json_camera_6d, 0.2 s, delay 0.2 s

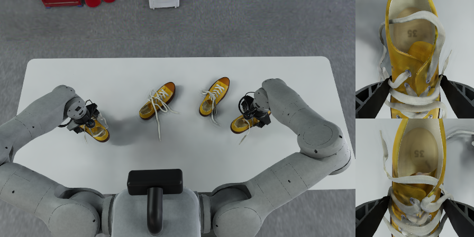R 331 -1 1136, -1 35 94, -57 -77 28, 78. L -396 27 1126, -2 35 94, -66 70 -28, 76. Camera 1157, 2 -34 -94
{"right": {"position": [0.331, -0.001, 1.136], "rotation": [-0.820, 0.535, -0.205, -0.573, -0.771, 0.279], "gripper": 0.078}, "left": {"position": [-0.396, 0.027, 1.126], "rotation": [0.754, 0.621, -0.213, -0.657, 0.701, -0.279], "gripper": 0.076}}

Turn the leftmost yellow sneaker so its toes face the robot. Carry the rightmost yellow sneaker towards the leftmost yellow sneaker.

{"right": {"position": [0.309, -0.004, 1.109], "rotation": [-0.817, 0.538, -0.207, -0.576, -0.771, 0.270], "gripper": 0.037}, "left": {"position": [-0.395, 0.014, 1.107], "rotation": [0.755, 0.622, -0.210, -0.656, 0.707, -0.266], "gripper": 0.035}}
